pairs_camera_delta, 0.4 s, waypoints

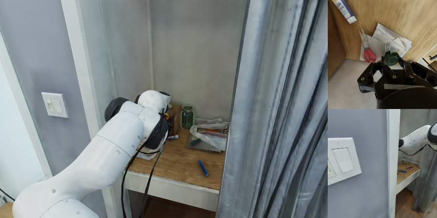R -100 208 1199, -31 86 40, -7 40 -91, 55. Camera 761, -2 -91 -42

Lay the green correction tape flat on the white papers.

position x=+3 y=+15 z=+15 rotation rx=+1.2 ry=-1.2 rz=+0.1 grip=-41
